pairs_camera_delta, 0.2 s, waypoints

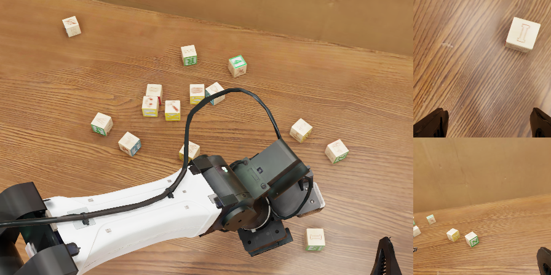R 287 156 632, 10 -85 52, 97 19 13, 98. L 103 134 766, 38 29 88, 30 86 -41, 58. Camera 819, 0 -50 -87

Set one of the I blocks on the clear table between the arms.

R: position x=+0 y=+0 z=+0 | L: position x=+49 y=+7 z=+3 rotation rx=-3.3 ry=+1.5 rz=+12.5 grip=-1
